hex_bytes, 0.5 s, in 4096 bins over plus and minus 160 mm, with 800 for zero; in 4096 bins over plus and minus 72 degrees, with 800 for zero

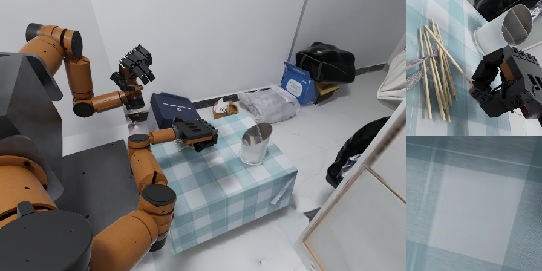R -32 747 706, -13 99 1, -99 -14 10, 9, tips -96 -83 139, -81 -92 137, -54 -103 134, -37 -90 43, -19 -109 35. L -245 488 812, 60 50 -62, 64 -77 0, 31, tips -96 79 144, -91 108 146, -67 125 146, -37 91 43, -19 109 35. Camera 794, 0 70 72, 100 0 0

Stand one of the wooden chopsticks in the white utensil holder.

802835686800800800F16800800800800800800800800800800800800800800800800800800800800800CD3800800800800800800800800800800800800800800800
